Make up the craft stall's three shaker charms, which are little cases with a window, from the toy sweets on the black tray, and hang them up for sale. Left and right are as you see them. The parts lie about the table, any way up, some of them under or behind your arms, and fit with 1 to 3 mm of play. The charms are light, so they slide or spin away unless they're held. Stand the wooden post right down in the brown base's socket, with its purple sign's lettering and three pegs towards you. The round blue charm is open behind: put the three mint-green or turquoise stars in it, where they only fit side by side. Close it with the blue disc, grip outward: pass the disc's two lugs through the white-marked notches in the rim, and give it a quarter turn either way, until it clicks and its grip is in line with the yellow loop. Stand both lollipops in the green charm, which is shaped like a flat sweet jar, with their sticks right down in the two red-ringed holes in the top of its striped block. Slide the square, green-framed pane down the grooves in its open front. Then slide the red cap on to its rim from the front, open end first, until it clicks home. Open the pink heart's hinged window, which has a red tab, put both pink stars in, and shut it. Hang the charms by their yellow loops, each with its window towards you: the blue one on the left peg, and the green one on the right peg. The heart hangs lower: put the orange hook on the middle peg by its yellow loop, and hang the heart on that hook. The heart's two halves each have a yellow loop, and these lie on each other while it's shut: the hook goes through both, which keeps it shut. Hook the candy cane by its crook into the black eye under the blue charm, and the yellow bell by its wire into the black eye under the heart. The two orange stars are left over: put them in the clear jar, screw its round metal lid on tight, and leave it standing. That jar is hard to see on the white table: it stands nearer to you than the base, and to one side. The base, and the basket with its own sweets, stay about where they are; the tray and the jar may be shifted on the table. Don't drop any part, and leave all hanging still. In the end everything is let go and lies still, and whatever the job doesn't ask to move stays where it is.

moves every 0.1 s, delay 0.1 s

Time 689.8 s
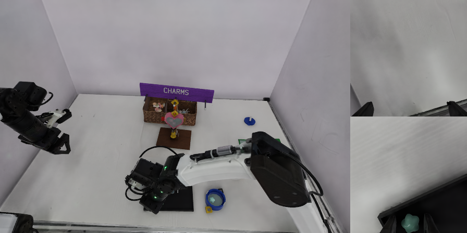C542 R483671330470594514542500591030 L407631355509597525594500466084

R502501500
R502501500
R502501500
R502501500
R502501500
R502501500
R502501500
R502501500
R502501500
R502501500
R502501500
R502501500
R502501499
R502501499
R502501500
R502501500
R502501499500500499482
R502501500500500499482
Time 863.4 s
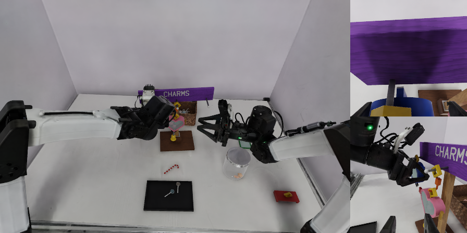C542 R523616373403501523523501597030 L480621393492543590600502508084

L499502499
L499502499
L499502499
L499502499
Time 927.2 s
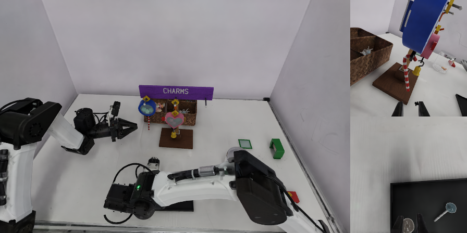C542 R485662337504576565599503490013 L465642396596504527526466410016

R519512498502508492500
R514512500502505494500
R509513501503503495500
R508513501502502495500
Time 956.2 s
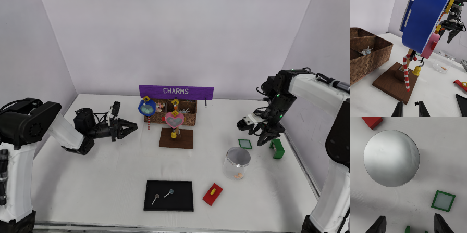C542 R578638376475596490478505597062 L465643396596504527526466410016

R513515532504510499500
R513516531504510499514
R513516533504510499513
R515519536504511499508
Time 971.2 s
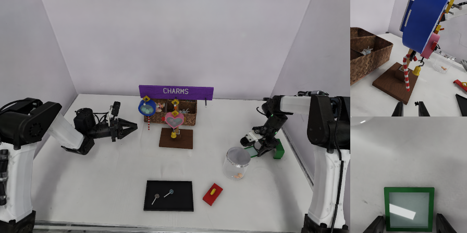C542 R591672388477596488465503594063 L465643396596504527526466410016

R498501506
R498501506
R498501506
R498501506
R499501506
R499501505
R500500504
R499500504
R500500504
hold
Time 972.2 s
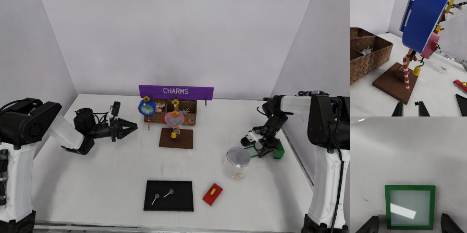C542 R592672389477597490465502594069 L465643396596504527526466410016

R499500498
R499500497
R499500497
R499500497
R499500497
R499500497
R500500498
hold
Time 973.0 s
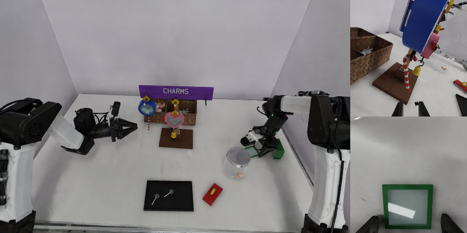C542 R592672390477597490466501594069 L465643396596504527526466410016

hold
hold
hold
hold
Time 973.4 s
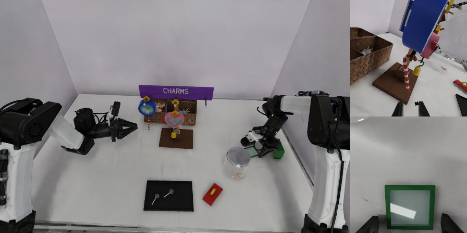C542 R592672389477597489466502594069 L465643396596504527526466410016

R501492502
R502484502
R504474502
R504469501
R508464499500501499500
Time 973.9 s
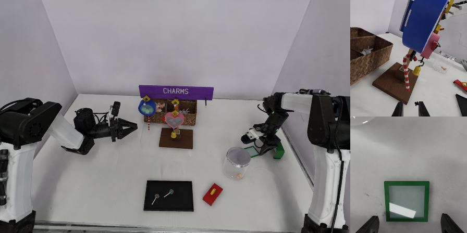C542 R592668390477597489466502594069 L465643396596504527526466410016

R511461498501503498500
R516465496502507495500
R521468495503511493500
R524471496504514490500
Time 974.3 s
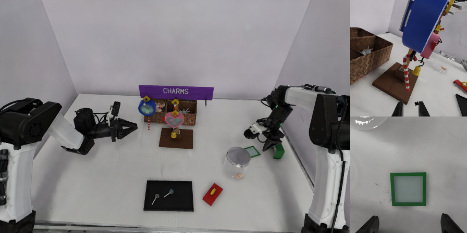C542 R594662390478597488469504595069 L465643396596504527526466410016

R526474496504515489500
R526477494503516488500
R526480492502517488500
R526481491502517488509
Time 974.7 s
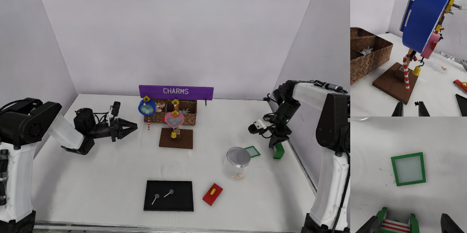C542 R600655391486599494484503599069 L465643396596504527526466410016

R527482491502517488509
R527482491502517488521
R527482491502517487516
R521485492502513490510
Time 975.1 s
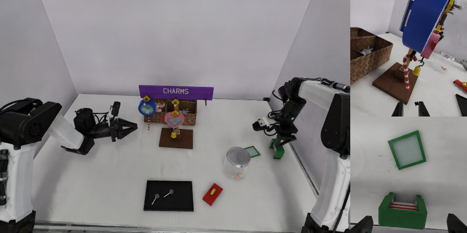C542 R607651390494600497500503600093 L465643396596504527526466410016

R514488493502508493500
R509491494501505495500
R507493494501503496500
R507493495501502497500
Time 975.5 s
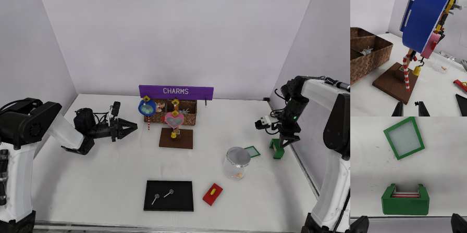C542 R609650389498600497506503600093 L465643396596504527526466410016

R506493496502501497500
R505493497502500498500
R504495498
R502497500
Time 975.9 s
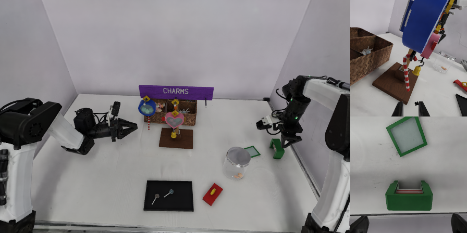C542 R610648388500600498507502600093 L465643396596504527526466410016

hold
R500503501
R499502501
R499502501
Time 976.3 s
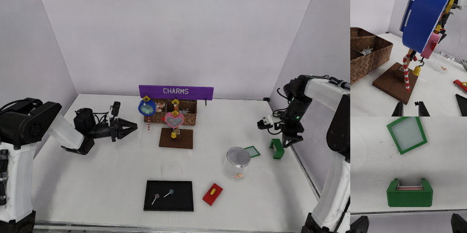C542 R610648387500600498508502600093 L465643396596504527526466410016

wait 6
R499511499501499495500
R498520497501497490500
R499523497502498491500
R499515504504498493500
R502508510506500495500
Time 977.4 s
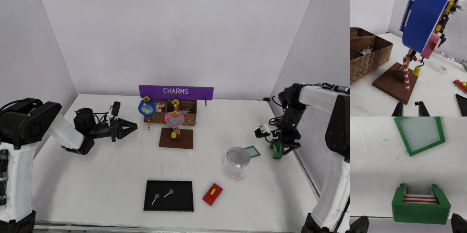C542 R610657384506600494505506600093 L465643396596504527526466410016

R505506510506502497500
R504504507505502498500
R503505505503502499500
R501506504
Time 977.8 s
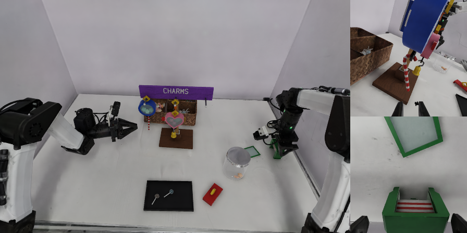C542 R611659386508600498505502600093 L465643396596504527526466410016

R501506504
R501508504
R501509504
R501511504
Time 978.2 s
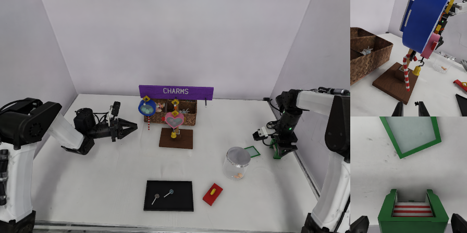C542 R611660387508600500505500600093 L465643396596504527526466410016

R501512503
R501512501
R501511501
R501510500
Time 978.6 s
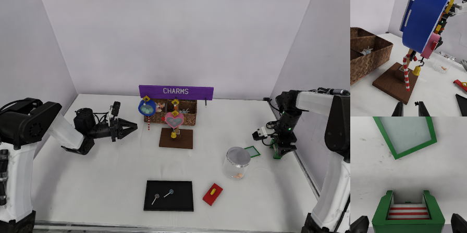C542 R611661388508600501505498600093 L465643396596504527526466410016

R500509500
R501508499
R501508499
R501507499
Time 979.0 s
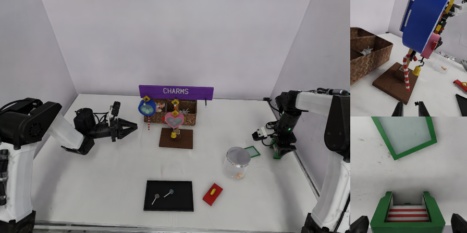C542 R611662388508600500505499600093 L465643396596504527526466410016

R501504500
hold
hold
hold
